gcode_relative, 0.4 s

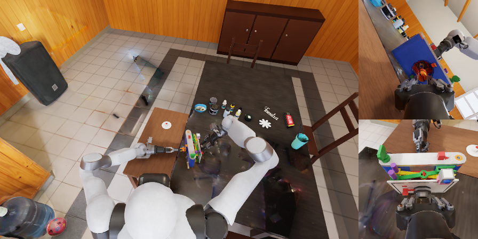R 526 -245 65, -6 50 -86, 99 12 -1, 36. L 507 -96 57, 4 -100 -5, -50 -6 86, 25. Camera -119 -62 1162, 63 -1 -77, 1 -100 2

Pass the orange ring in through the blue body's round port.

T1 G91 G1 X0.0 Y0.0 Z0.0 A0.0 B0.0 C0.0 S0.0
T2 G91 G1 X1.5 Y-5.7 Z0.6 A0.0 B0.0 C0.0 S0.0
